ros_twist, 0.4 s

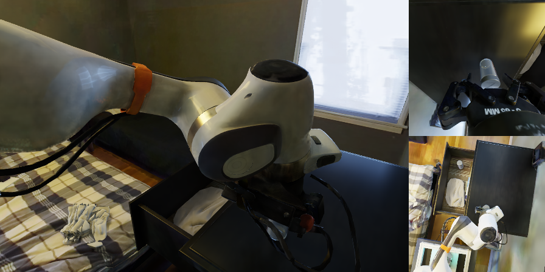R 517 -290 59, 33 -1 -94, 2 100 0, 88. Camera 108 -400 438, 71 55 -44, 61 -79 -1

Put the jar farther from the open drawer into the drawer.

twist: {linear: {x: 0.001, y: 0.000, z: 0.000}, angular: {x: 0.00, y: 0.00, z: 0.00}}
gripper: {position: 0.088}
